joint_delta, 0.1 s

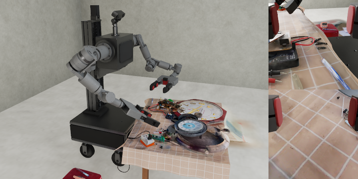R joints -6 22 -45 -103 52 -14 21, 497 -279 52, 55 62 -56, 72 -69 -8, 106. L joints -106 -68 98 -58 -106 102 107, 395 162 123, -14 -99 -8, -99 15 -5, 106. Torso joints 316. Base. Camera 961 -1793 861, -35 87 -34, 93 37 0

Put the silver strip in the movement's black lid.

R550511454511480483538501 L500500500500500500500499 B500500500
